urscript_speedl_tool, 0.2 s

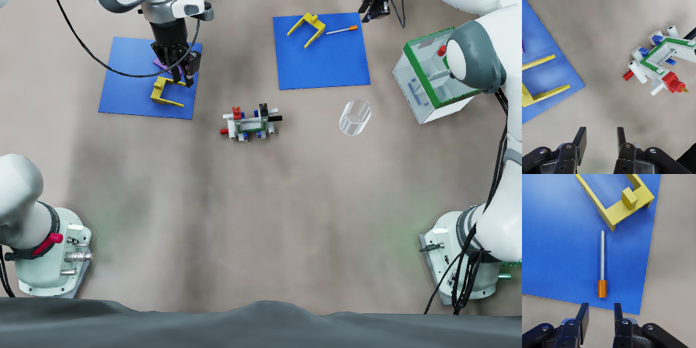R 313 1078 819, -22 97 -6, -24 0 97, 30. L -184 956 535, 10 91 -40, 82 -31 -49, 37. Camera 1146, 1 96 29, 100 -1 0

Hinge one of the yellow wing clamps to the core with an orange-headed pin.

speedl(in_tool([0.000, 0.000, 0.000, 0.00, 0.00, 0.00]), a=5) # right
rq_move(165) # right
speedl(in_tool([-0.027, -0.082, -0.029, -0.36, 0.03, 0.59]), a=5) # left
rq_move(148) # left
